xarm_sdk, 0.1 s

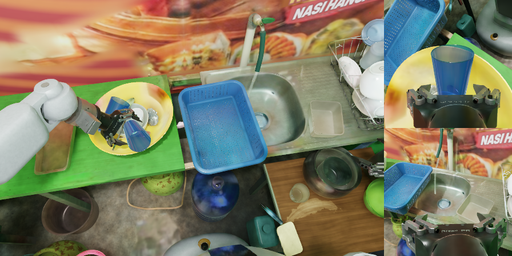R 297 -466 338, 74 30 -60, 37 -93 0, 102. L 493 203 235, 4 -50 -86, -62 67 -42, 89. Camera 103 66 1034, 43 -7 -90, -15 -99 0
right.set_servo_cartesian([296.8, -466.3, 337.5, -179.5, -53.3, 21.3])
right.set_gripper_position(850)
left.set_servo_cartesian([492.6, 202.6, 235.3, -154.3, -16.8, -144.9])
left.set_gripper_position(745)

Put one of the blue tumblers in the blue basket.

left.set_servo_cartesian([491.3, 199.8, 232.3, -154.3, -16.8, -144.9])
left.set_gripper_position(405)
